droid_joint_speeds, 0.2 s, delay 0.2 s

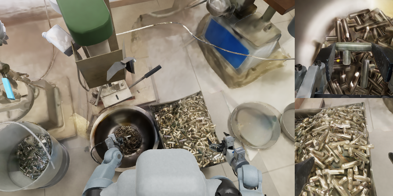R joints -121 69 70 134 28 -28 -29, 303 -335 380, 79 21 -58, 25 -97 -1, 101. L joints 80 -62 -9 -95 -60 18 -36, 382 252 66, 57 5 -82, 33 -93 17, 48. Camera 0 46 1542, 42 -1 -91, -3 -100 0

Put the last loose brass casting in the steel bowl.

[0.00, 0.00, 0.00, 0.00, 0.00, 0.00, 0.00, 0.00, -0.08, -0.05, 0.04, 0.13, 0.04, 0.00, 0.02, 0.68]
